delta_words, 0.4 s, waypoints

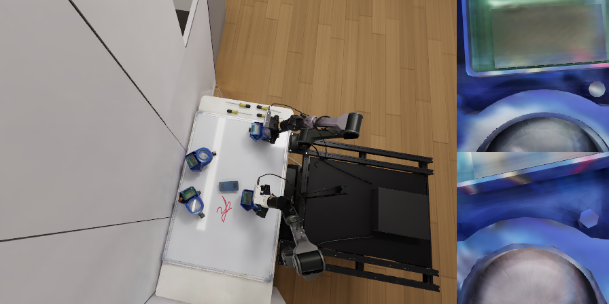R 219 1198 420, -45 89 10, 20 -1 98, 100. L 150 1194 34, -43 89 11, 19 -3 98, 100. Camera 1288, 0 97 24, 100 0 0

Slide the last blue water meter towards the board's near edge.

R left 19 up 93 near 8 tipnear 1 ccw 3 tipright 1 open 1 L left 17 up 84 near 5 tipnear 2 cw 2 open 1
